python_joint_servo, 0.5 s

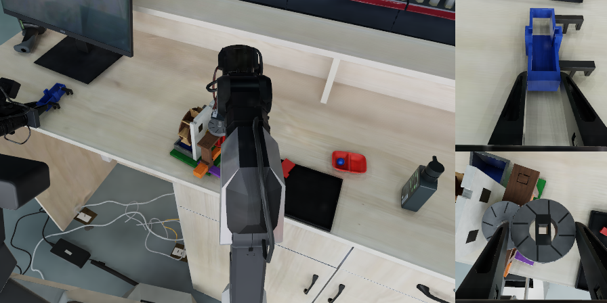R joints 15 109 -107 54 -4 16, 397 -255 153, 59 8 -80, -1 -99 -11, 57. L joints 0 113 -36 -53 -6 5, 455 325 21, 93 -10 -35, -11 -99 0, 29. Camera -140 -330 704, 62 11 -78, 20 -98 2
right.servo_j([0.258, 1.904, -1.874, 0.943, -0.071, 0.276])
right.gripper.move(0.057)
left.servo_j([0.006, 1.976, -0.623, -0.930, -0.105, 0.079])
left.gripper.move(0.029)

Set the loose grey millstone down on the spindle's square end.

right.servo_j([0.236, 1.824, -1.683, 0.694, 0.121, -0.020])
right.gripper.move(0.044)
left.gripper.move(0.017)
